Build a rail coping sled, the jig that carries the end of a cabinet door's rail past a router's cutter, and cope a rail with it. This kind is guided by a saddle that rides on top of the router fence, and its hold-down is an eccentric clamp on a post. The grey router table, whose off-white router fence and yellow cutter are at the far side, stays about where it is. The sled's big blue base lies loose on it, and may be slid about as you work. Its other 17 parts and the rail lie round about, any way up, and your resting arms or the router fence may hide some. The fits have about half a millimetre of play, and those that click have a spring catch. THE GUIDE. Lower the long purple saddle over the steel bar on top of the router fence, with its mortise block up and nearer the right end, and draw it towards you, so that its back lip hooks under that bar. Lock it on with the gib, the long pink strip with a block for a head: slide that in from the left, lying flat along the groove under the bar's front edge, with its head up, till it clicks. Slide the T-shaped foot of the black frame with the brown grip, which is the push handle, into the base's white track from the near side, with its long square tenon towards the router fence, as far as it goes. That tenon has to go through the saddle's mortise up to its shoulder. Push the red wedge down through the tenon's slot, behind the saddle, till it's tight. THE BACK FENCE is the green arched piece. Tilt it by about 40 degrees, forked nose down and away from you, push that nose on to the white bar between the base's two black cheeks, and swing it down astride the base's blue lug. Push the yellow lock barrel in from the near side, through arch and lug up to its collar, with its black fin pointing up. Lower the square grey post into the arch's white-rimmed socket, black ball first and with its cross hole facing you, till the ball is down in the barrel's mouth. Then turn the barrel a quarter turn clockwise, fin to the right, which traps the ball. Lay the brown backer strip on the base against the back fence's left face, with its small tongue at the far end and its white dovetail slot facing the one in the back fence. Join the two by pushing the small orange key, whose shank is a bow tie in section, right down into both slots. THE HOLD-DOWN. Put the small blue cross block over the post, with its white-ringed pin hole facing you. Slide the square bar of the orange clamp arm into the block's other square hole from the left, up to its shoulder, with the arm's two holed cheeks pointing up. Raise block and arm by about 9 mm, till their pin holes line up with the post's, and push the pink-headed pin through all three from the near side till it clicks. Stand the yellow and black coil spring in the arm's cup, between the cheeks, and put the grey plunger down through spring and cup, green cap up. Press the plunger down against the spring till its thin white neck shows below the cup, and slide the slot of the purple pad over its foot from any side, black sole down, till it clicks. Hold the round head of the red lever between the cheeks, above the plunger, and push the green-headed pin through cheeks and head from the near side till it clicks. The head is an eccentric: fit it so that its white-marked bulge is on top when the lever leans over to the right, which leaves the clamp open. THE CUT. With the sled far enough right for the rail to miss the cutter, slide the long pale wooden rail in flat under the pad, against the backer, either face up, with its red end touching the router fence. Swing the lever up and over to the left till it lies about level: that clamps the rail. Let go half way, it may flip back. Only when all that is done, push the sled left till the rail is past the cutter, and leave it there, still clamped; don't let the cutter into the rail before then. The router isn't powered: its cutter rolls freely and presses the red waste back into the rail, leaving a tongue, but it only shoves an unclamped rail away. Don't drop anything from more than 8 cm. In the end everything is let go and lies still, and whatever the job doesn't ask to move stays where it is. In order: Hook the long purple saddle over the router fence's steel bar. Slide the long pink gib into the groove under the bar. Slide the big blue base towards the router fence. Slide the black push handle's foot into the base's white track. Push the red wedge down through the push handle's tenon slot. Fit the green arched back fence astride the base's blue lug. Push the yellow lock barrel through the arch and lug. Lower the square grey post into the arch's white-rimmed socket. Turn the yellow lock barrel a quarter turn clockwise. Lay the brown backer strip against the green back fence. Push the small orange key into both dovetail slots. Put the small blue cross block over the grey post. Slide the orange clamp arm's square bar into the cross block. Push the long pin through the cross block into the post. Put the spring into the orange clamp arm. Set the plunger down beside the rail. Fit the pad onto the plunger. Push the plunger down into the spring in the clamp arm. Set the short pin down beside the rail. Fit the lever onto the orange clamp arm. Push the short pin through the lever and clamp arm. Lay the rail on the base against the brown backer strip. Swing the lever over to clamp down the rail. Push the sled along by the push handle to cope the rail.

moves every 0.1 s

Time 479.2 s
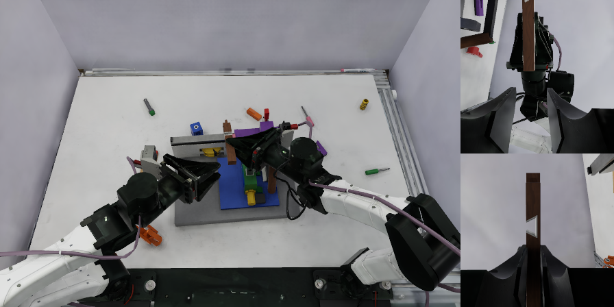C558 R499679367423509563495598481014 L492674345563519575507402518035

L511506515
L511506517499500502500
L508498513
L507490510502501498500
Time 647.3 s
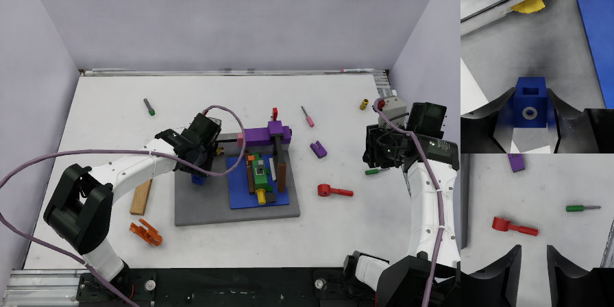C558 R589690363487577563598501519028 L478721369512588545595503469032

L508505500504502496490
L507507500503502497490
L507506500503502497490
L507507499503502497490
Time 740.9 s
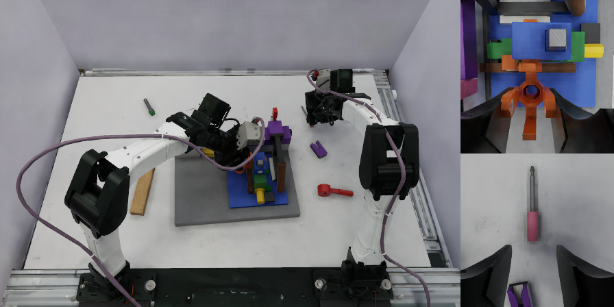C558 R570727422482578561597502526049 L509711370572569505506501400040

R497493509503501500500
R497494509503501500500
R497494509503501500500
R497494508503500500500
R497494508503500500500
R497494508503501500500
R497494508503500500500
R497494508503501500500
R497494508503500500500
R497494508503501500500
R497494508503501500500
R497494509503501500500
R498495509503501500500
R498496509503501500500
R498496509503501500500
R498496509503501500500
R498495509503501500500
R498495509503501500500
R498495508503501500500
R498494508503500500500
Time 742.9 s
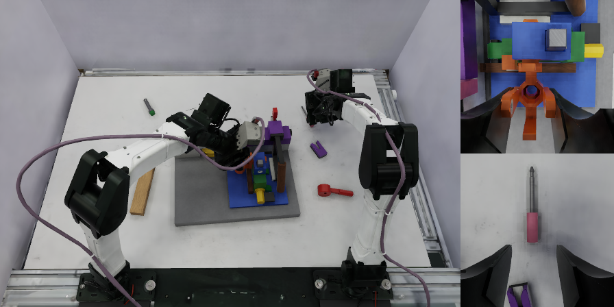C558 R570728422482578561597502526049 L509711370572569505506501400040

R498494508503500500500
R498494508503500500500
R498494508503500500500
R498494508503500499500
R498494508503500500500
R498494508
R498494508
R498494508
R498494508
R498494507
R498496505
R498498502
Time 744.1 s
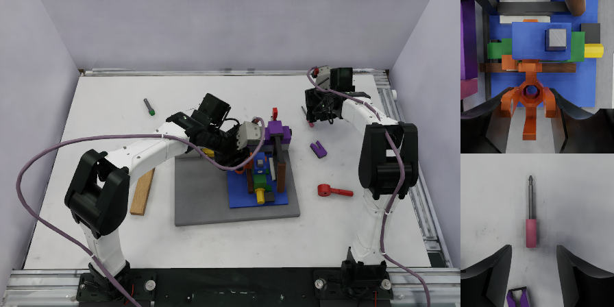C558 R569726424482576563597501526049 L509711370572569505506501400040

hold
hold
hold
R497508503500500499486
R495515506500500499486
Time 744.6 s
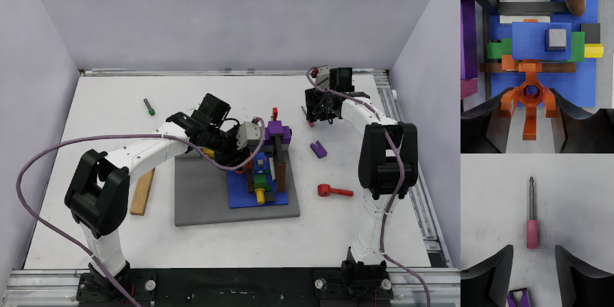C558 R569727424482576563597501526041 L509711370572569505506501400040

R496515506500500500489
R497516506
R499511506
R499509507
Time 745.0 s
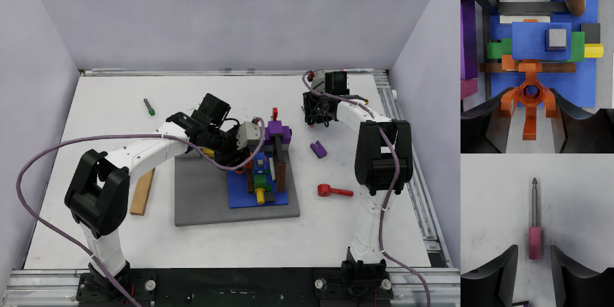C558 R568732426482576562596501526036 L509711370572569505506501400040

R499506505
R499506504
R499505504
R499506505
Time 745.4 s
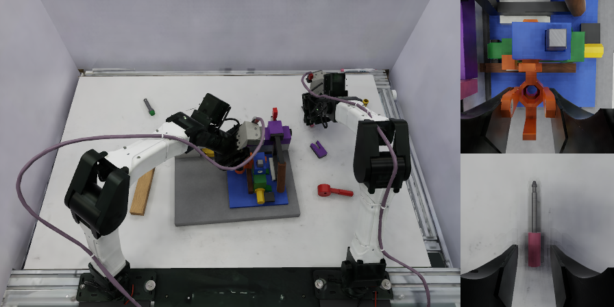C558 R567734427482576562596501526036 L509711370572569505506501400040

R499507504
R499506504
R499505504
R500503503
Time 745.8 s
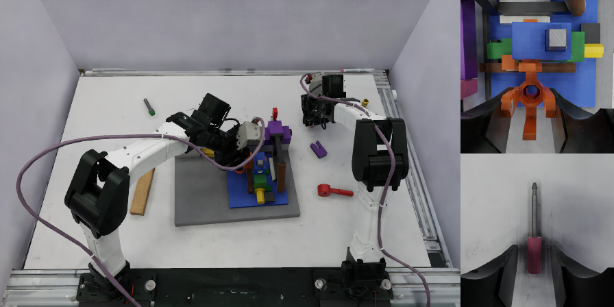C558 R567737428482576562596501526036 L509711370572569505506501400040

R500501502
hold
hold
R501500500500500499464
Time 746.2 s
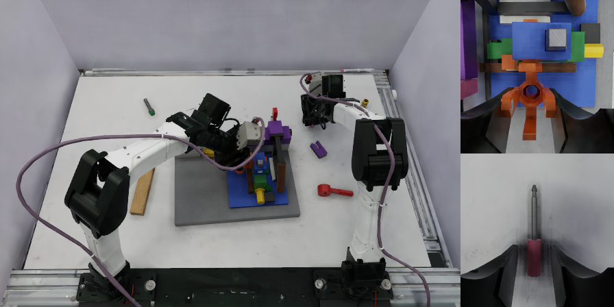C558 R567737428482576563596501526030 L509711370572569505506501400040

R500500500499500499464
R500500500499500500477
R500500500499500500487
R500501498499500500487
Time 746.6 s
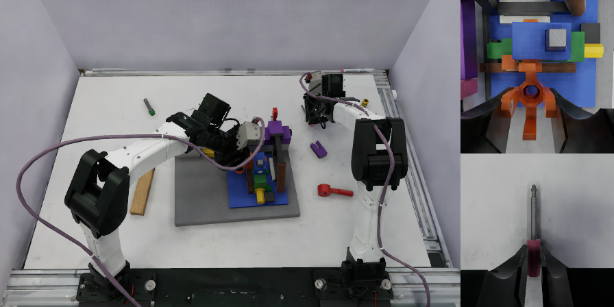C558 R567737429482576563596501526013 L509711370572569505506501400040

R500501497499500500487
R501502497
R500502497
R500502497
R500502497
R501502497
R500502497
R500502497
R500502497
R501502497
R500502497
R501502497
R500502497
R500502497
R501502497
R500502497
R500502497
R500502497
R501502497
R501502497
R500502497
R500502497
R500502497
R501502497
R500502497
R500502497
R500492497
R500481497
R499467494
R498453493500501501490
R492436483502502503490
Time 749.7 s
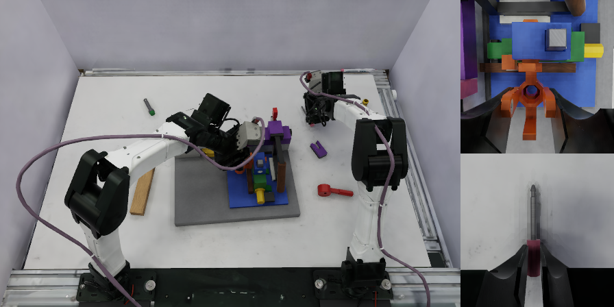C558 R567734427482578560597502526013 L509711370572569505506501400040

R488423474504502505490
R489434478504502504490
R487439469503502506490
R485452459499503507490
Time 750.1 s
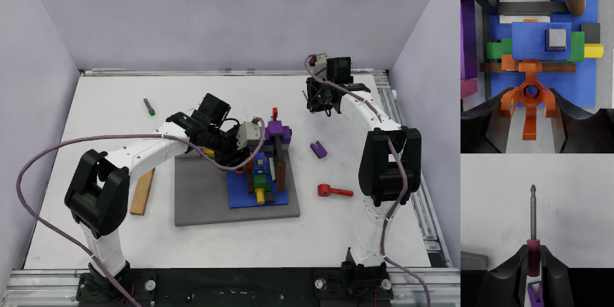C558 R563712423480572567597504524014 L509711370572569505506501400040

R482458446496504509490
R478451440497504510490
R476446439499504512490
R476448438499504513490
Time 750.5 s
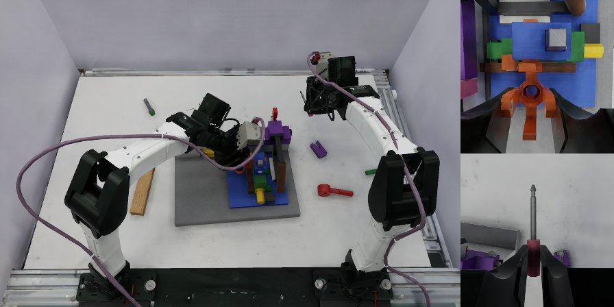C558 R556697409476569568597512522014 L509711370572569505506501400040

R479462441497504513490
R480476445495504512490
R481485448494503511490
R486495461494502508490
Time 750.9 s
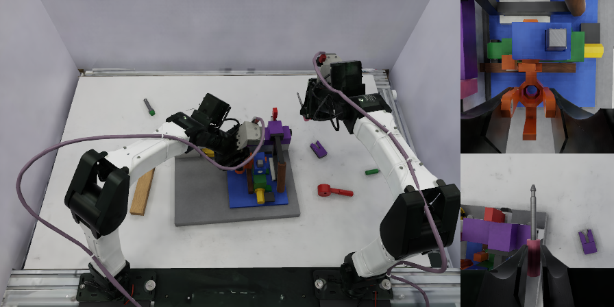C558 R550685395471566569596522519014 L509711370572569505506501400040

R487496460495502509490
R486496459496503510490
R483495452496503511490
R486493462497502509490
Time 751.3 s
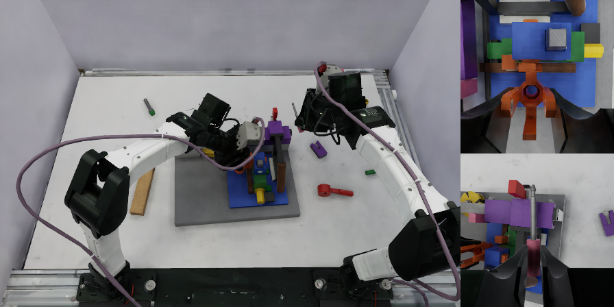C558 R544683385467565569594531517014 L509711370572569505506501400040

R487496462498502510490
R487504461497503510490
R484511454495503511490
R486504466497502509490
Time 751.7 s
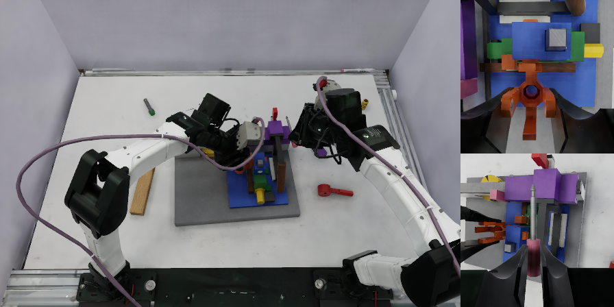C558 R539683372461563567590540515014 L509711370572569505506501400040

R488504470499504510490
R488510470498505510490
R486519464497504511490
R483519462498503512490
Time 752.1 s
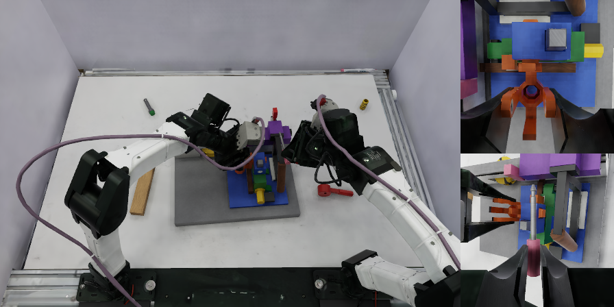C558 R534686361456561565586548513014 L509711370572569505506501400040

R485517466499505513490
R488516474500505511490
R488519476499505511490
R488522477499505511490
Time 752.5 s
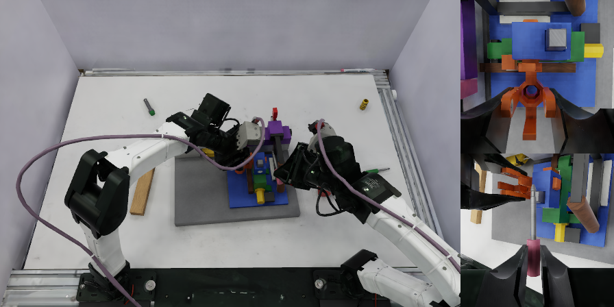C558 R529691351450558564581557511014 L509711370572569505506501400040

R491518483499505509490
R491518484499505509490
R491518486500505509490
R491524484500505509490
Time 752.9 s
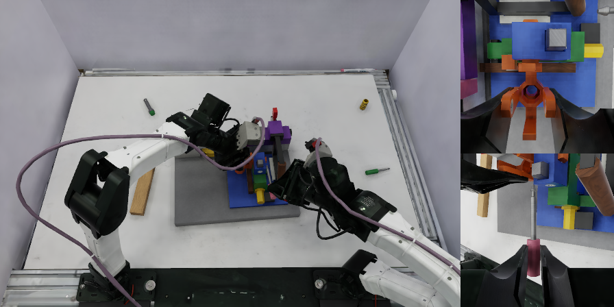C558 R526698343447556563577564509014 L509711370572569505506501400040

R492525483499504508490
R496515493500505507490
R497512497501505506490
R497512498501505505490
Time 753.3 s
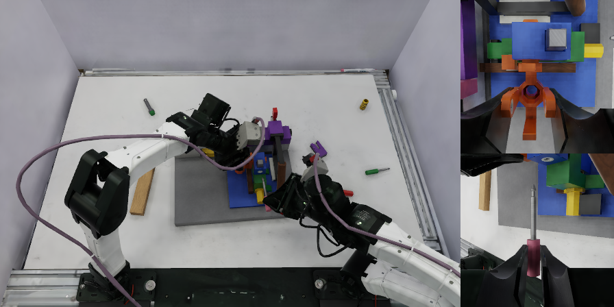C558 R523703339444554563573568506014 L509711370572569505506501400040

R498512497501503504490
R499512499501503503490
R501511501501503503490
R501509501501503502490
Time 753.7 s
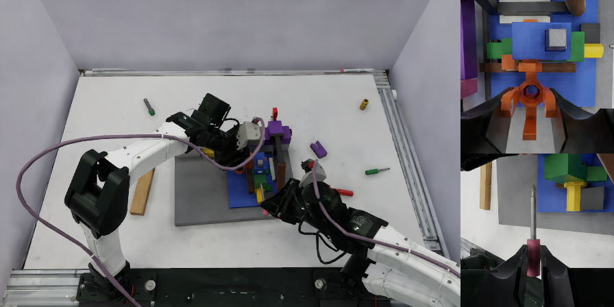C558 R522706337444553563571570505014 L509711370572569505506501400040

R501507504
R501504508
R502504511
R502504509
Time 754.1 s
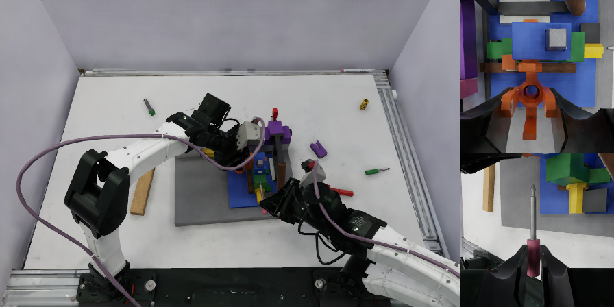C558 R522706338443551565570571505014 L509711370572569505506501400040

R502504509
R501504508
R501503506
R501501504
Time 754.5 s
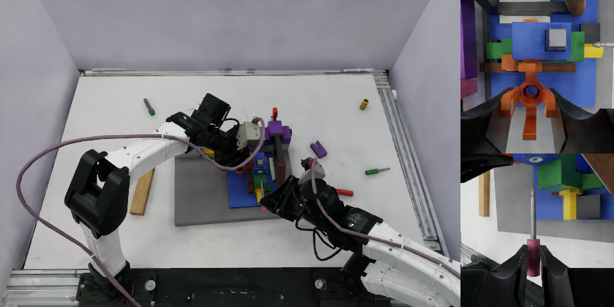C558 R522708340445553565571571502014 L509711370572569505506501400040

R500500502503498500490
R501500502503498499490
R501501502503499499490
R502502502
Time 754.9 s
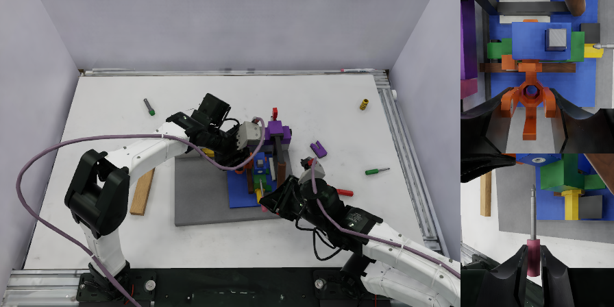C558 R522707340445552565570571503014 L509711370572569505506501400040

R502502502
R501502501
R501502501
R501502501
R502502501
R502502501
R501502501
R501502501
R501502501
R502502501
R502502501
R502502501
R501502501
R501502501
R501502501
R502503501
R502503501
R502503500
R502503500
R502503500 L500498500
R502503500 L500497500
R502503500 L500496499
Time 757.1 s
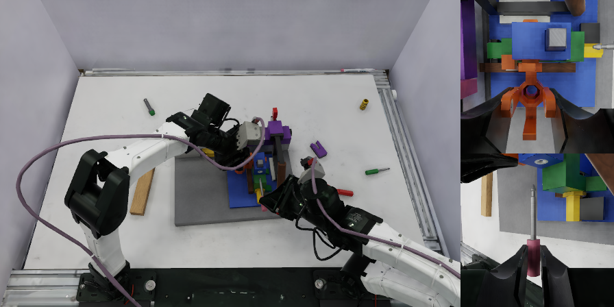C558 R522707341444552565570571504014 L509711370572569505506501400040

R502503500 L500495499
R501503500 L500495500
R501502501 L500495500
L500495500
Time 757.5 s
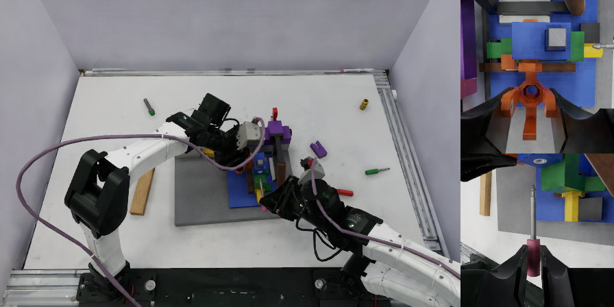C558 R522707341444551565571570505014 L509711370572569505506501400040

L500494500
L500495500
L500495500
L500495500
L500495501
L500495501
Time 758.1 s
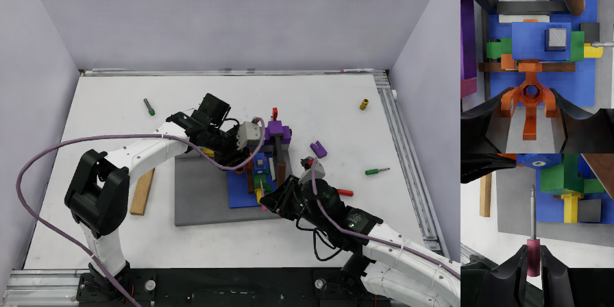C558 R522707341444551565571570505014 L509711370572569505506501400040

L500495501
L501495501
L501495501
L501496500
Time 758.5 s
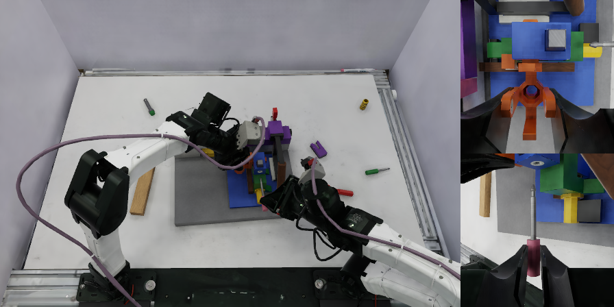C558 R522708341444551565571570505014 L509710370572569505506500400040

L500497501
L501497501
L500497501
L501497500
L501497501
L501497501
L500497501
L500497501
L500497501
L501497501
L501497500
L501497500
L500497501
L500497501
L500497501
L501497500
L501497499
L501497499
L500497500
L500497500
L500497500
L500497500
L500497500
L500497500
L500497500
L500497500
hold
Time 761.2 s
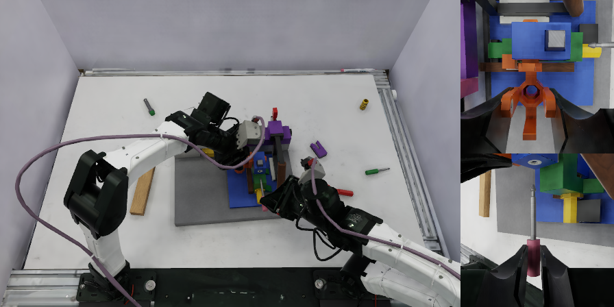C558 R522708341445552565571570505014 L509709370572569505506501400040

hold
hold
L500502500
hold
hold
L500502500
hold
hold
L500502500
L500502500
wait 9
L500502500
L500502500
L500502500
L500502500
L500502500
L500502500
L500502500
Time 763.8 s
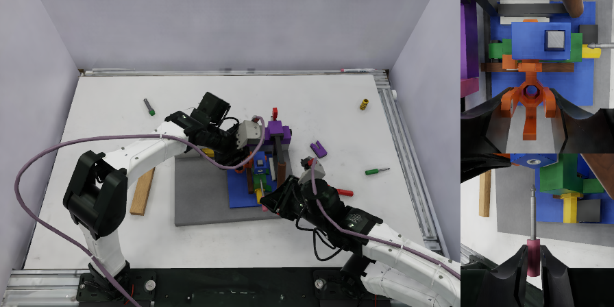C558 R522708341445552565571570505014 L509709370572569505506501400040

hold
hold
hold
L500500500
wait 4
R500500502
R500501503501500500490
R500501505
R499500506503500500490
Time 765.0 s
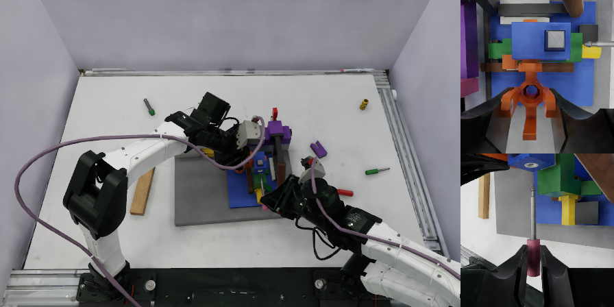C558 R523708342445552566571570504014 L509709370572569505506501400040

R499499506503500500490
R499499505504500500490
R500499505504500500490
R500499505504500500490
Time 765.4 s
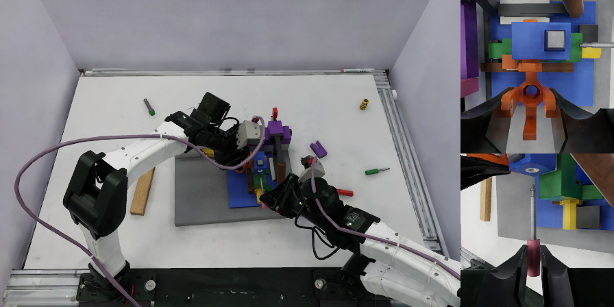C558 R522708343445550567570571504014 L509709370572569505506501400040

R500499504503500499490
R500499503
hold
hold
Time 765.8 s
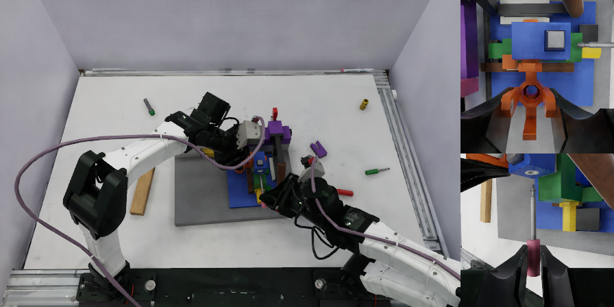C558 R522708343445550567570571504014 L509709370572569505506501400040

hold
hold
hold
hold
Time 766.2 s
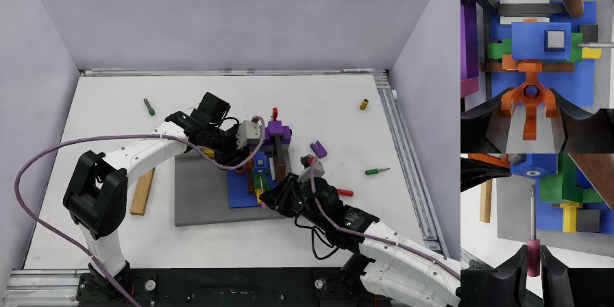C558 R522708344445549567570571506014 L509709370572569505506501400040

hold
hold
R500500502
R500500503
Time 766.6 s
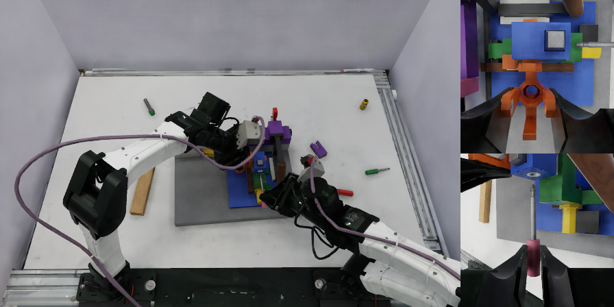C558 R522708344445549568571570506014 L509709370572569505506501400040

R500500504
R501499504
R500497504
R499497503501499501490
